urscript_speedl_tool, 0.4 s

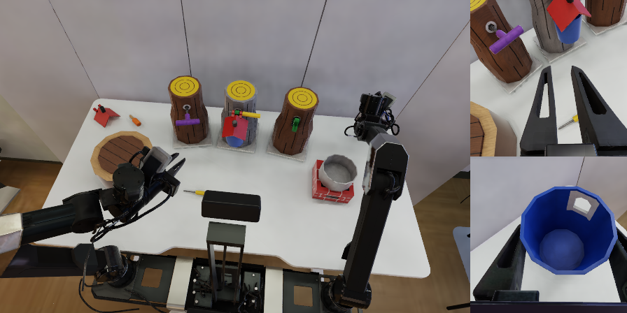R 528 770 676, 61 51 61, 71 -1 -70, 65. L -127 607 389, 50 27 83, 81 21 -55, 19. Camera 865, 2 83 55, 100 -3 0

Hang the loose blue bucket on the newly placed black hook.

speedl(in_tool([0.000, 0.000, 0.000, 0.00, 0.00, 0.00]), a=5) # right
rq_move(192) # right
speedl(in_tool([0.000, 0.000, 0.000, 0.00, 0.00, 0.00]), a=5) # left
rq_move(205) # left
